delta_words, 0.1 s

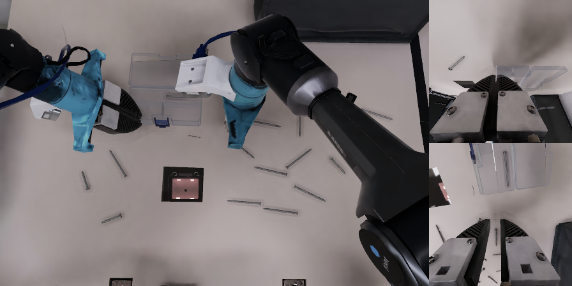R 27 657 239, -11 99 3, 17 -1 99, 20. L -151 665 231, 52 85 -4, 4 2 100, 2. Camera 692, -1 96 27, 100 1 0

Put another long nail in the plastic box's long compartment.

R right 20 up 3 near 5 tipnear 1 cw 2 tipright 3 open 1 L right 0 tipaway 0 close 2
